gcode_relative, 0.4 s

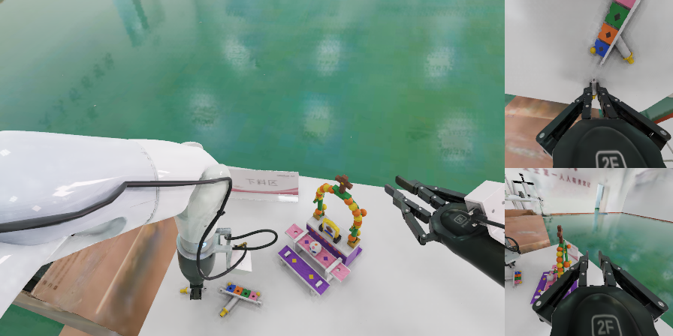R 608 -67 236, 65 74 -17, 75 -65 9, 23. L 390 313 14, -10 23 -97, -93 -38 0, 10. Camera 226 41 719, 59 27 -76, 29 -95 -12

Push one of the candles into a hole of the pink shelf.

T1 G91 G1 X0.0 Y0.0 Z0.0 A0.0 B0.0 C0.0 S23.8
T2 G91 G1 X9.2 Y-11.4 Z34.6 A-7.7 B-1.8 C-0.2 S0.0
